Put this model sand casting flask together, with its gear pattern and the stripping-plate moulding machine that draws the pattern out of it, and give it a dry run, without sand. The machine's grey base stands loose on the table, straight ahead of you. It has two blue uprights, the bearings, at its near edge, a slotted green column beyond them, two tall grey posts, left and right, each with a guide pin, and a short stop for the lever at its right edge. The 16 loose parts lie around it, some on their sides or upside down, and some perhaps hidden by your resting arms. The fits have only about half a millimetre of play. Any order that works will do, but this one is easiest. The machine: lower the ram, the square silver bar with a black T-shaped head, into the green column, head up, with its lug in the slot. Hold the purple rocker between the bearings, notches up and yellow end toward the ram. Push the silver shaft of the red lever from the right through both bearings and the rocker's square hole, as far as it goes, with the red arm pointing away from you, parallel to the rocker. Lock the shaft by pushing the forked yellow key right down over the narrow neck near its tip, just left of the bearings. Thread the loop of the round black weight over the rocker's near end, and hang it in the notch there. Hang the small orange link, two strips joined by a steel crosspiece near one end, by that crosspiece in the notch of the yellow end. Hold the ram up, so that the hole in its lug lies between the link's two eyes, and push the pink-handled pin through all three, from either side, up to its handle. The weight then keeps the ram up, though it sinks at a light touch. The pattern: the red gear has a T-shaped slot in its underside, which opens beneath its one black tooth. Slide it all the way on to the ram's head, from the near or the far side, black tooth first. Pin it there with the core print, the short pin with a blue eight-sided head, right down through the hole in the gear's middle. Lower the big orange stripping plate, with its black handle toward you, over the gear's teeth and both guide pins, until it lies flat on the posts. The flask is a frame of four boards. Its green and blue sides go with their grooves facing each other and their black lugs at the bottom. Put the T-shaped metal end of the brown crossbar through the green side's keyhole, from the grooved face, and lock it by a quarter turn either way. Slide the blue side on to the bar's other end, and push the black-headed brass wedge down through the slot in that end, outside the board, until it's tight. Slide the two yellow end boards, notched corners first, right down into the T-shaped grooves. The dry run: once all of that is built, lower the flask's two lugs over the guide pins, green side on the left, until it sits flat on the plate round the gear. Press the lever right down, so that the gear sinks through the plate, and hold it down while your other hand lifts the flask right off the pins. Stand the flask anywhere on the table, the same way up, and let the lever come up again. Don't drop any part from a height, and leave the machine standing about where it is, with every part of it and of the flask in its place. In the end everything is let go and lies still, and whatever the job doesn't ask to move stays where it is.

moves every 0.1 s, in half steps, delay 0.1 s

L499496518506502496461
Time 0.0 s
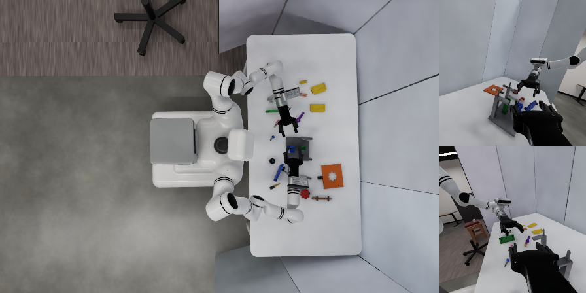C588 R597966259508535593598516486058e545916196 L593965277528518406409473468059e533923330

L496494538514504493461
L493486566527510485473
L490478582537516480491
L494470588543520476500
L492470584545522476500
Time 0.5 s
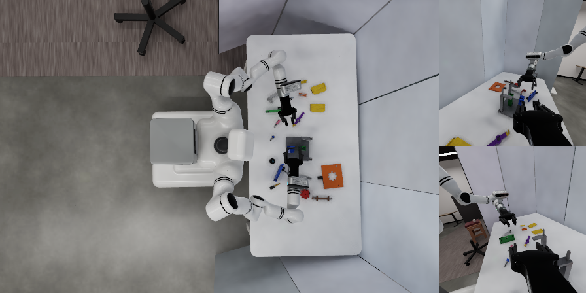C588 R597966259508535593598516486058e545916196 L592960292522538410404494474021e533921336

L494474578545526476500e509476558
L495480574545528478500e511468563
L497488574543530480500
L495496570543534480500
L497506566543536482500
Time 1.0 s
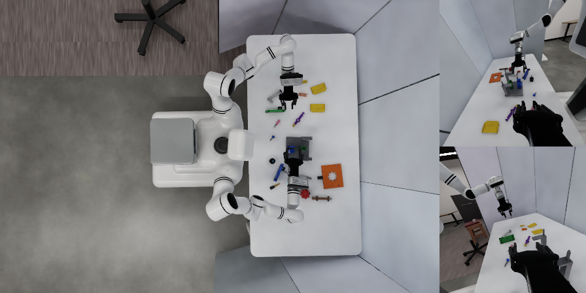C588 R597966259508535593598516486058e545916196 L590956311510567427402519504021e537914348

L497514564541538484500
L497526558539540486500e514464537
L495536556539540488500e511468533
L497548556537540490500
L500558552534542492500
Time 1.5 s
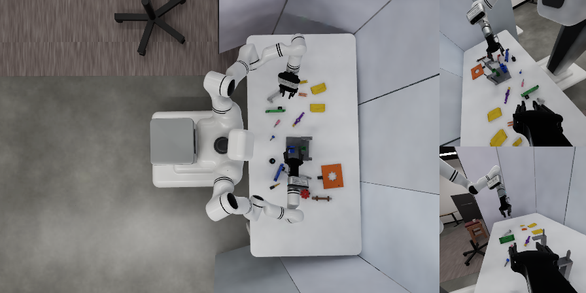C588 R597966259508535593598516486058e545916196 L588965326497588453414522547021e542907354

L498572546534544496500
L498580542534544498500
L497584530530542501500
L495588520526540503500
L498568508518528503500
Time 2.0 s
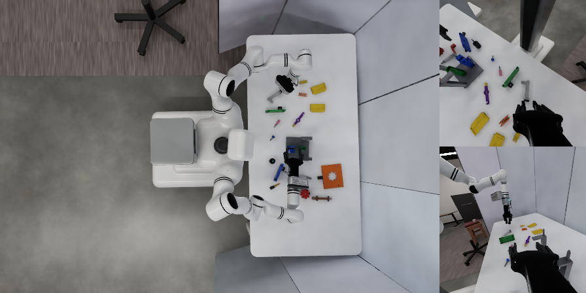C588 R597966259508535593598516486058e545916196 L587983335486597481438506578021e546905351

L498546500510518502500
L502522498504510500500
L502506498
hold
hold
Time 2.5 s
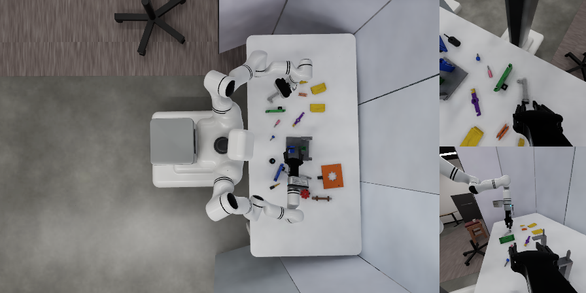C588 R597966259508535593598516486058e545916196 L587992336483598489447500585021e547907347

hold
L488506493
L475512485502498500500
L463520480
L465520482
L471518485
L480510493
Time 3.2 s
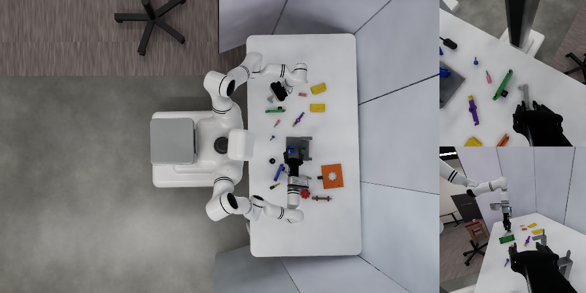C588 R597966259508535593598516486058e545916196 L581995332484598490447500585021e543911347

L490512496
L492516500
L492518498
L494514500
L496514498
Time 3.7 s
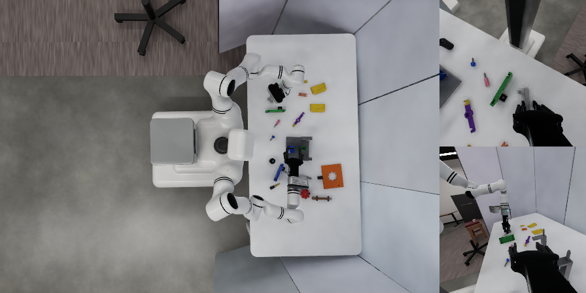C588 R597966259508535593598516486058e545916196 L579998331484598490446500584021e541913346

L496514500
L496514500
L496512500
L496508500
L496504500
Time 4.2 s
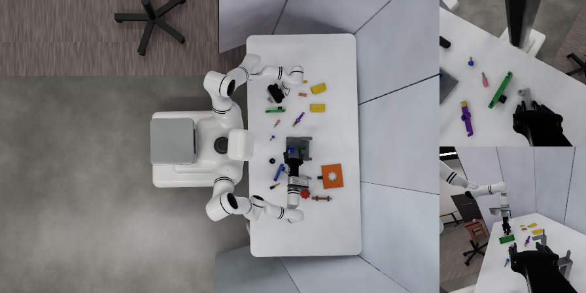C588 R597966259508535593598516486058e545916196 L579999331484598490446500584021e541913345

hold
hold
hold
hold
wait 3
R500500500500500500465 L500500500500500498485
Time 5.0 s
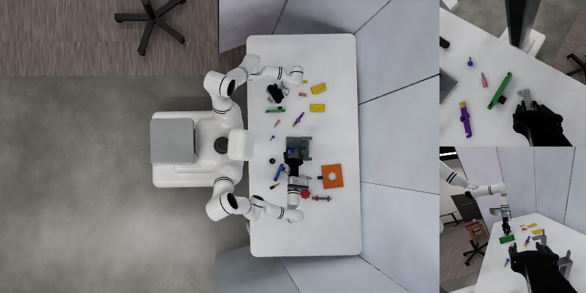C588 R597966259508535593598516486058e545916196 L579999331484598490446500584021e540913345

R500500500500500500465 L500500500500500498485
R500500500500500500478 L500500500500498500492
R500500500500500500495 L500500500500498500495
L500500500500500500495
L500500500500500500495
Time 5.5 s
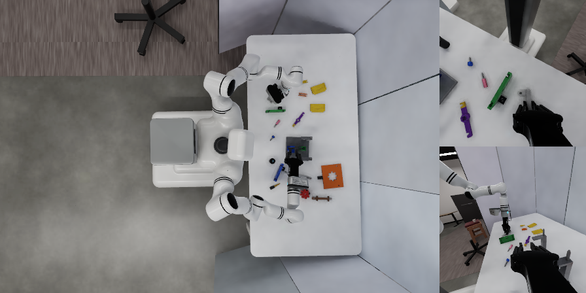C588 R597966259508535593598516486025e545916196 L579999331484598490446500584012e540914346

hold
L500482500
L500466500
L502456496492510496490
L502456492486522493490
L501454478479540487490
L504450460471552481490
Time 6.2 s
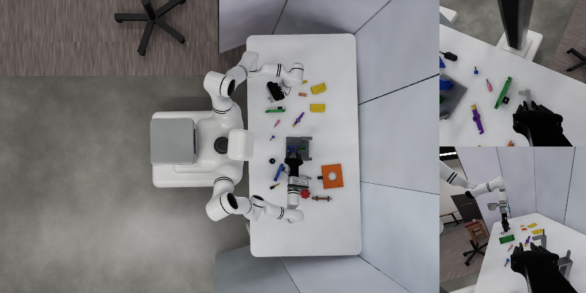C588 R597966259508535593598516486025e545916196 L579992329486598485459508591012e539913349

L504452450471554477490
L507456444471554473490
R496494506496504510500 L507462438471554471490
R489490512491506520500 L509464438473554469490
R477488523485508527500e461524522 L509466436476552465490
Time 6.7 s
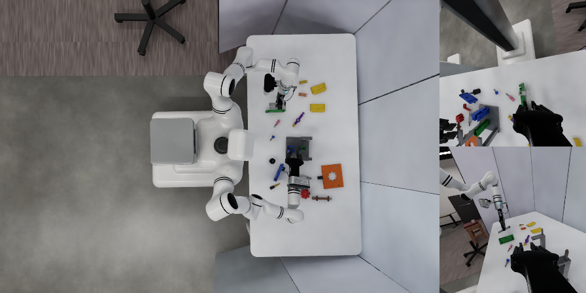C588 R598965259509537592596521483025e543917197 L580981314495593464514536592012e533913353

R475486527480512535500e461522522 L509468434476550463490
R474480533478520541500 L505474432476550461490
R468484535474524547500 L507476430478550459490
R466484536472526547500 L505482430480548457490
R473486531468530545500 L505486430480546455490
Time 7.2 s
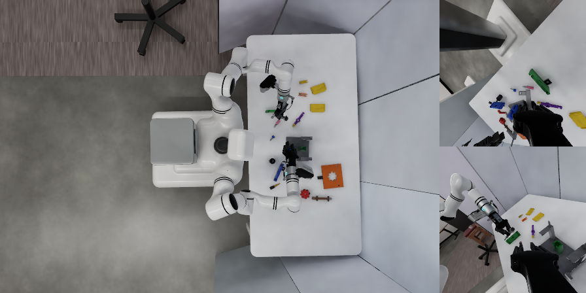C588 R591961267505559581576550459025e536921202 L583975297505584445568537563012e528915352

R475488529468534543500 L503498440482542457490
R477490529466534538500 L504504446484536459490
R481498527468534535500 L504510464487524471490
R483502525471532531500 L501510478491514482490
R489508516477524521500 L500506492496506492490
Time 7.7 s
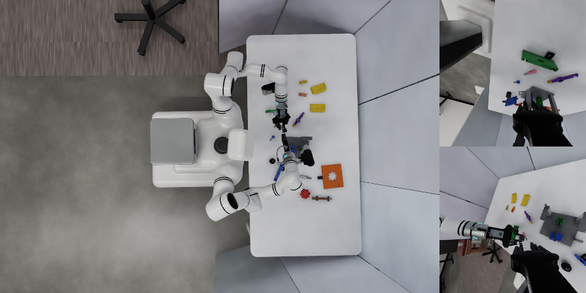C588 R585959274501580560532556424025e542919205 L584975284512572432594514532012e523919349

R493508512485514511500 L498500496
R498508504494506506500e514490495
Re508494490 L500496498
R504500498 L500496498
hold
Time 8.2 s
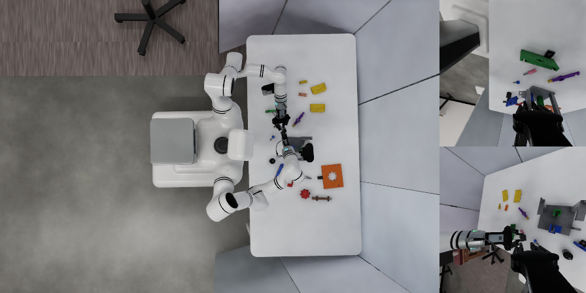C588 R583961276499585552520551417025e547916207 L584976284513571431594513530012e522920349

hold
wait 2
R511502513
R521502521498502500500
R519498519
R511506515e521484481
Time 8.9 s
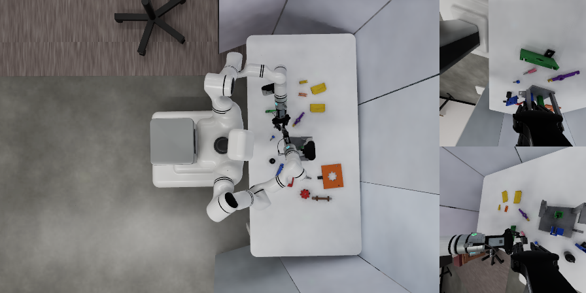C588 R586961279500586551520550416025e549914207 L584976284513571431595512530012e522920349

R508514510e519486473
R510514500
R506510502
R500510504
R500512504e515488479
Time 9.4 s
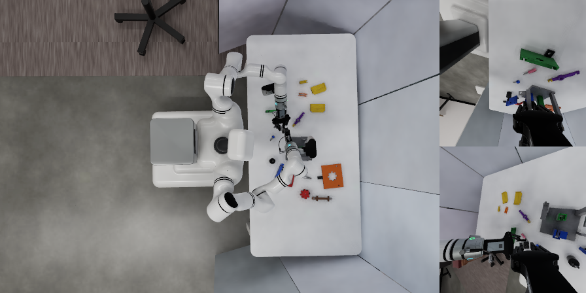C588 R588964280500586551520550416025e552912204 L584976284513571431595512530012e522920349

R500514504e517484473
R506508496
R504504498
hold
hold
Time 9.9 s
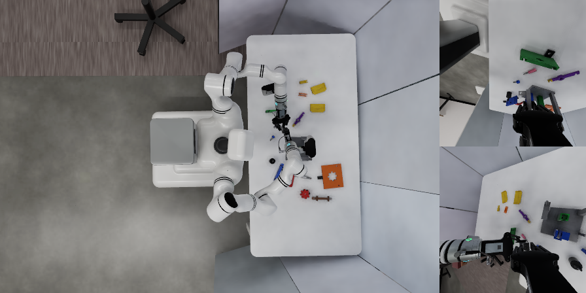C588 R587966281500586551520551416025e553911202 L584976284513571431595512530012e522920349

hold
hold
R500500500500500500483
R500500500500500500483
R500500500500500500491
R500500500500500500493
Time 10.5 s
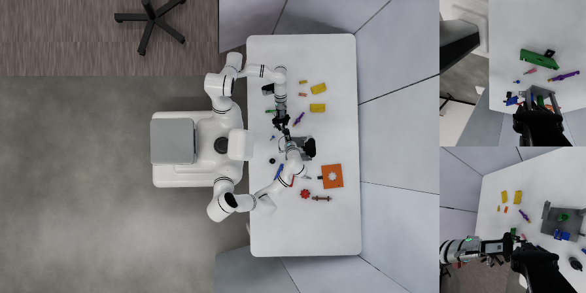C588 R587966281500586552520551416016e553911202 L584976284513571431595512530012e522920349

R500500500500500500493
R500500500500500500493
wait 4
L500500500500500500514
L500500500500500500509
L500500500500500500506
hold
hold
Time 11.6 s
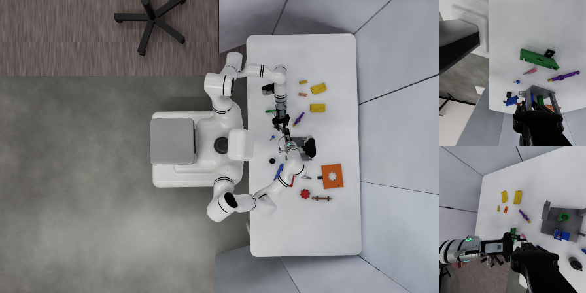C588 R587966281500586551520551416016e555909202 L584976284513571431595513530020e521919350

hold
R510486492496502500490 L497488512
R521472483494502500490 L495474526
R537438474488506495490 L494468536500494502500
R546416464482510493490e560428497 L494468536498490506500
R556398463476510489490e568408505 L497478530491472524500
R562394453471512487490 L501486524486454539500
